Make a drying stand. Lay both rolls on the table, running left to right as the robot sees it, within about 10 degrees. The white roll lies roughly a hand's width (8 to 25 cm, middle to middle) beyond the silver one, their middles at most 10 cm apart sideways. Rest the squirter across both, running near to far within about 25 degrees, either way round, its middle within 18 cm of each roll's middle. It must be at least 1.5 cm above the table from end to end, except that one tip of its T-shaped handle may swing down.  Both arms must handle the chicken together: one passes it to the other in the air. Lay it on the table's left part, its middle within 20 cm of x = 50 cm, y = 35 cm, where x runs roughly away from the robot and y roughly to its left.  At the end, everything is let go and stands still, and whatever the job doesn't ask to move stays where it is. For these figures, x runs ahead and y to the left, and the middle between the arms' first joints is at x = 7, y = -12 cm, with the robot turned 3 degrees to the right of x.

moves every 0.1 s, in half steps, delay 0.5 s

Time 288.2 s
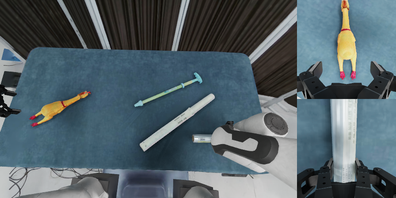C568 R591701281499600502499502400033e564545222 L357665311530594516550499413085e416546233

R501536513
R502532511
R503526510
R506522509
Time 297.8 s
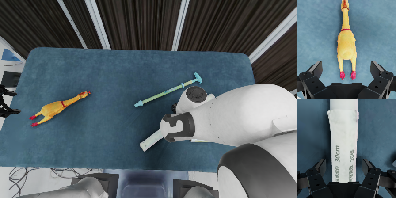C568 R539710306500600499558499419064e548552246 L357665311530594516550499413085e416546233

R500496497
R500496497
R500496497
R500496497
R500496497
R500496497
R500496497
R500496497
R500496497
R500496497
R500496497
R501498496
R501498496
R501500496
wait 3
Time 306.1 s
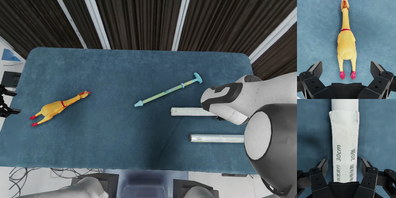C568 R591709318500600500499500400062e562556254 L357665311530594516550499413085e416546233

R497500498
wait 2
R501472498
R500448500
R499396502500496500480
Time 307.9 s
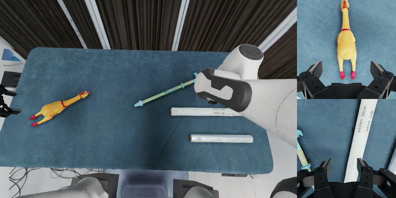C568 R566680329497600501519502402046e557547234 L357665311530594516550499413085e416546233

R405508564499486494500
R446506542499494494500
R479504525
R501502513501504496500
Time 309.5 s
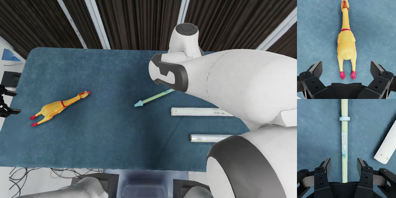C568 R527681349499600500542500409046e546554249 L357665311530594516550499413085e416546233

hold
hold
hold
R500520500
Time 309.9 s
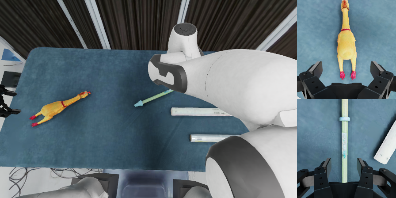C568 R527681349500600500542500409046e545554250 L357665311530594516550499413085e416546233

R500540500
R500568500
R499590502
R499588502
R496586499
R493574500
R492560501
R489548502504500505500
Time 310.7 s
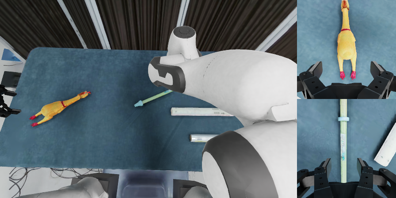C568 R528686348501600499542499409046e544556252 L357665311530594516550499413085e416546233

R488536503502500507500
R488528503502500507500
R488522506502502507500
R488520506504502508500
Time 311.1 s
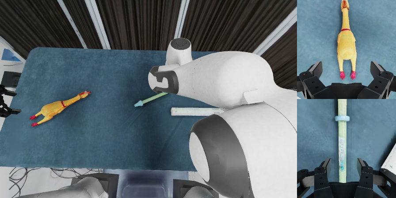C568 R529699348502600498542497409046e542561259 L357665311530594516550499413085e416546233

R488520506504502508500
R488520506504502508500
R486522505502502507500
R486518505501502508500
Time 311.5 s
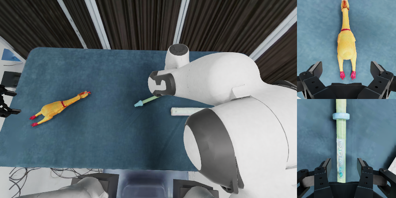C568 R529705347503600498543497410046e541564262 L357665311530594516550499413085e416546233

R488512506501502508500
R488506506504502508500
R488502506504502508500
R488500506504502508500
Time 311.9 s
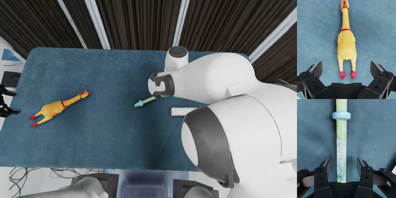C568 R529708348503600499543497410046e540565264 L357665311530594516550499413085e416546233

R492500501502500507500
hold
hold
R504500498
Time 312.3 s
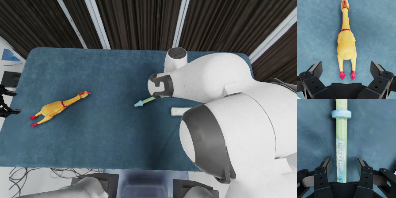C568 R529710348503600499543497410046e540566265 L357665311530594516550499413085e416546233

R502500497
R501500496
R499500494
R498500496
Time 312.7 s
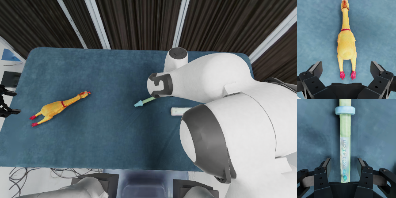C568 R527709349500600500542500409046e540567265 L357665311530594516550499413085e416546233

hold
hold
hold
hold
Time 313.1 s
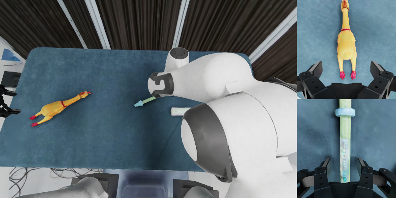C568 R528710349500600500542500409046e541567265 L357665311530594516550499413085e416546233

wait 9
R501498498500500500460
R501498498500500500460
R501498498500500500460
R501498498500500500472
R501498498500500500484
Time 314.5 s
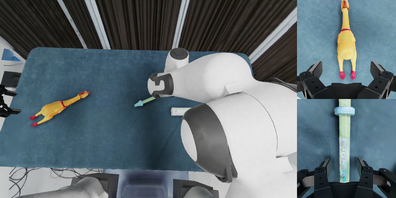C568 R527710348500600500542500409046e541567265 L357665311530594516550499413085e416546233

R501498498500500500484
R500498500500500500484
hold
hold
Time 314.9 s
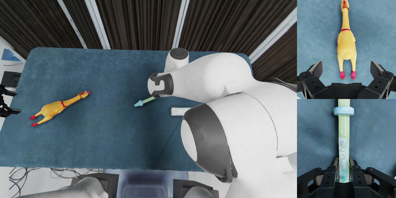C568 R527710348500600500542500409016e541567265 L357665311530594516550499413085e416546233

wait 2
R500470500
R501442498
R509402492498494499490
R515370483498486499490
R543372462498470499490
R569388444498458499490
R589428429498454496490
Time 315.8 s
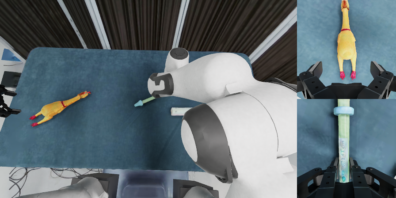C568 R527709349500600500542501409016e541566264 L357665311530594516550499413085e416546233

R599464424498454496490
R591486430498460493490
R587498435498460493490
R584498443500460493490
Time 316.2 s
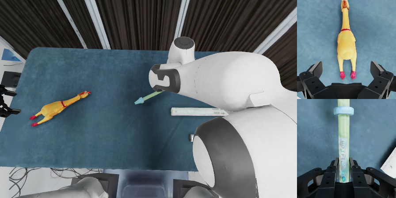C568 R529693348498600501550502413016e544558255 L357665311530594516550499413085e416546233

R580496449502462494490
R582494449502460494490
R586492447502458494490
R582490449502460494490
